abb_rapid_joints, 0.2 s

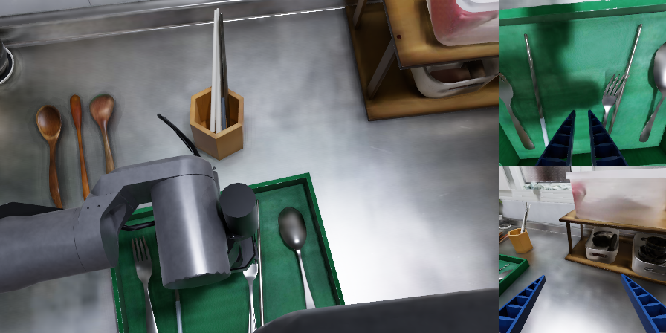R joints 22 -11 -61 -110 73 -81 15, 246 -409 204, 90 37 -25, 38 -93 -1, 101. L joints -57 40 -66 -117 61 89 3, 247 62 57, -2 -3 -100, 4 -100 3, 16. Camera 140 28 841, 31 -4 -95, -12 -99 0
T_ROB_R: MoveAbsJ [22.4,-11.5,-61.4,-110.1,73.2,-81.4,15.2], vmax, fine, tool0;
T_ROB_R: g_MoveTo 101.0;
T_ROB_L: MoveAbsJ [-57.1,39.9,-66.4,-117.2,60.9,89.1,2.9], vmax, fine, tool0;
T_ROB_L: g_MoveTo 16.4;

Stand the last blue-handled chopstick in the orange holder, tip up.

T_ROB_L: MoveAbsJ [-48.4,49.9,-61.9,-126.2,57.9,90.4,8.4], vmax, fine, tool0;
T_ROB_L: g_MoveTo 15.6;
